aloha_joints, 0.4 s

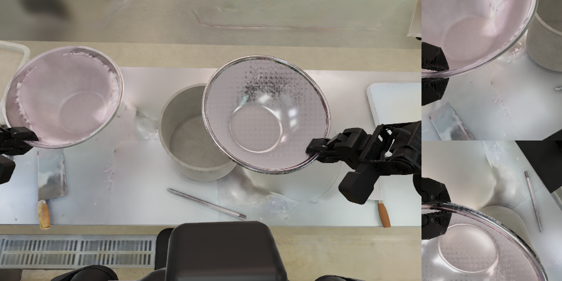R joints 78 -81 -93 -133 -11 -18 74, 335 -263 391, 23 35 -91, 56 71 42, 3. L joints 59 70 82 -112 4 -24 -86, 353 470 398, 37 -16 -92, -81 44 -40, 4. Camera 130 21 1055, 33 -2 -94, 1 -100 3
[1.038, 1.220, 1.438, -1.963, 0.077, -0.423, -1.503, 0.04, 1.356, -1.413, -1.617, -2.319, -0.193, -0.313, 1.284, 0.03]

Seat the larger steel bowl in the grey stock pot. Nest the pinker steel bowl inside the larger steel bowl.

[1.038, 1.220, 1.438, -1.963, 0.077, -0.423, -1.503, 0.00, 1.263, -1.840, -1.430, -2.375, -0.088, 0.037, 1.157, 0.00]
